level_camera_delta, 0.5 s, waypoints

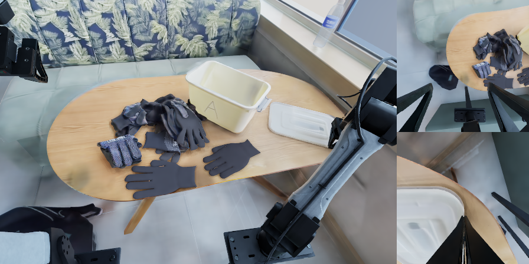R 531 526 450, -3 100 -1, -30 -2 -95, 2. L -323 225 317, -9 87 48, 99 2 16, 98. Camera 544, 6 74 67, 100 -8 0

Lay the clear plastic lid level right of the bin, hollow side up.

R502499501500499499498 L500500500
